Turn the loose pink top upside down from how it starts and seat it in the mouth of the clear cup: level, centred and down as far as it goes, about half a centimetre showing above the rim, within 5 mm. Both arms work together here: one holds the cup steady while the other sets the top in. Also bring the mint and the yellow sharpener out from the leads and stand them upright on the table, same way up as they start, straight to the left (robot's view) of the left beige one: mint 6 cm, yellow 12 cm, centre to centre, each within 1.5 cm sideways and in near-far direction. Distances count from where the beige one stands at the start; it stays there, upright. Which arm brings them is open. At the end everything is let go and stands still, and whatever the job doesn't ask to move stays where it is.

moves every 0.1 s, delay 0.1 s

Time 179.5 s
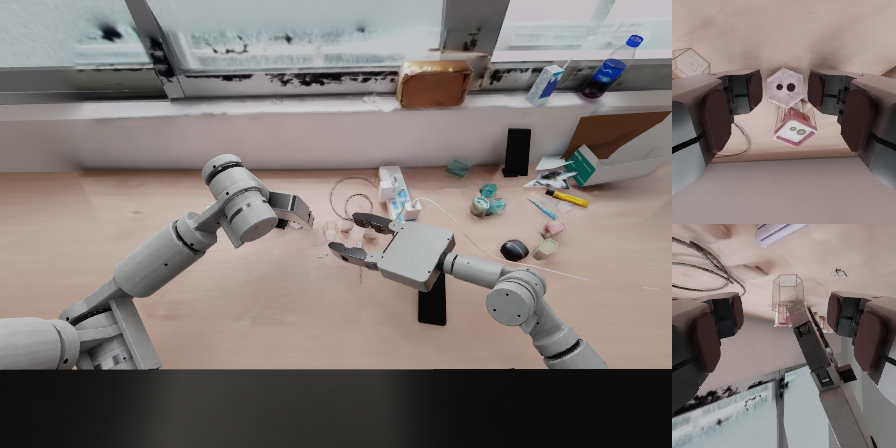C558 R507691360427545551442497419101e617645227 L470699375515592536403505525053e401633284 E500558

L500502501500500500494
hold
L500501500
L501501501500500500496
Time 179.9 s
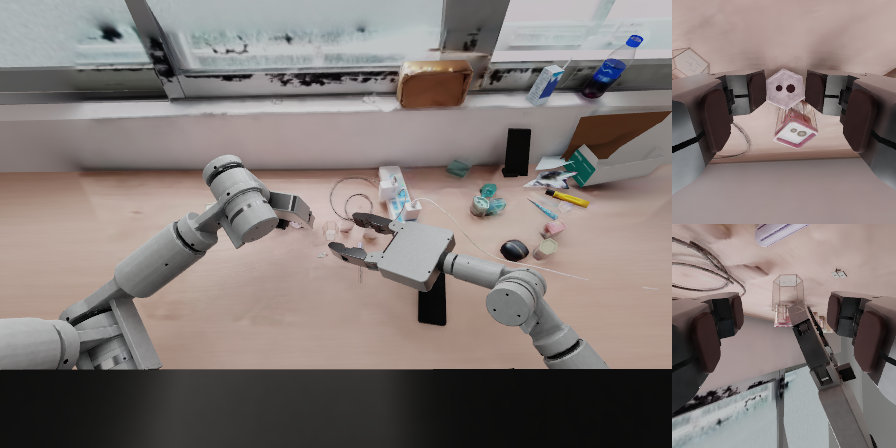C558 R507691360427545551442497419101e617645227 L470700375515592536403506525047e401633284 E500558

hold
L500500500500500500516
hold
L500500500500500500507
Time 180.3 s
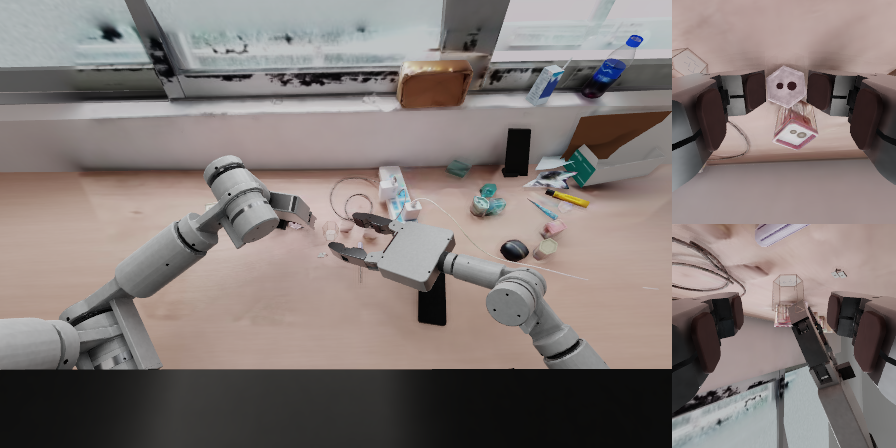C558 R507691360427545551442497419101e617645227 L470701375514592536403505525041e401633284 E500558

L500500500500500500508
hold
L500499500500500500509
L500500500500500500505
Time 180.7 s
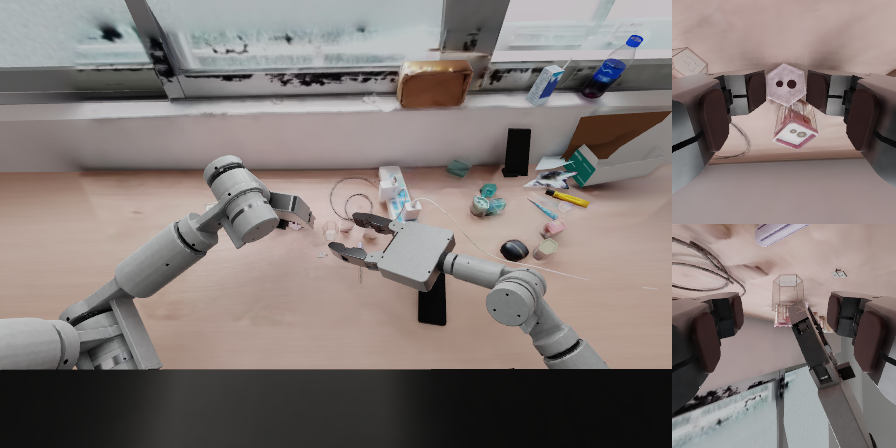C558 R507691360427545551442497419101e617645227 L470701375515592536403505525042e401633284 E500558

L500500500500500500506
hold
L500500500500500500506
L500500500500500500506
L500495497
L500491494
